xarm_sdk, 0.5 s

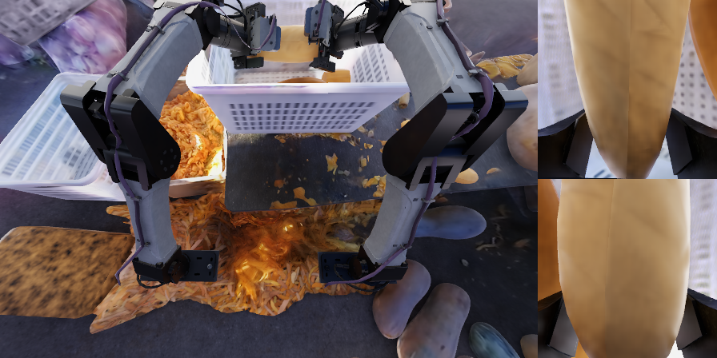R 591 -122 211, 45 72 -52, 74 2 67, 78. L 598 40 207, 50 -67 -54, -71 4 -70, 70. Camera 74 1 564, 32 0 -95, 1 -100 0
right.set_servo_cartesian([591.4, -122.3, 211.0, 127.9, -32.1, 125.6])
right.set_gripper_position(764)
left.set_servo_cartesian([597.8, 40.4, 207.1, -127.8, -27.5, -123.8])
left.set_gripper_position(685)

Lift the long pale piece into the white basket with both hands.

right.set_servo_cartesian([618.9, -122.4, 221.4, 121.7, -27.6, 128.2])
right.set_gripper_position(694)
left.set_servo_cartesian([617.4, 32.8, 226.6, -120.7, -25.0, -128.5])
left.set_gripper_position(627)
